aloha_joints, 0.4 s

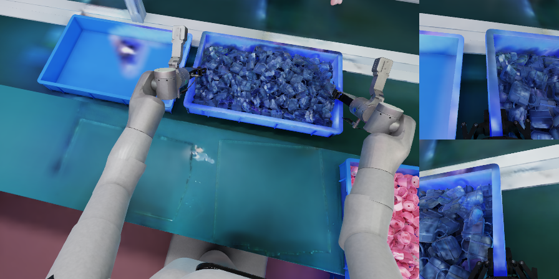R joints 44 9 5 -44 5 43 16, 698 -305 87, 73 15 -67, 1 -98 -21, 17. L joints -41 16 19 -56 -45 44 12, 692 222 89, 74 -13 -66, 1 -98 20, 17. Camera 139 53 860, 35 7 -93, 20 -98 0
[-0.719, 0.285, 0.338, -0.982, -0.779, 0.763, 0.208, 0.24, 0.777, 0.159, 0.085, -0.762, 0.090, 0.751, 0.280, 0.24]

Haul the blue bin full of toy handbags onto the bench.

[-0.721, 0.284, 0.338, -0.980, -0.779, 0.760, 0.205, 0.00, 0.773, 0.159, 0.088, -0.770, 0.092, 0.748, 0.281, 0.00]
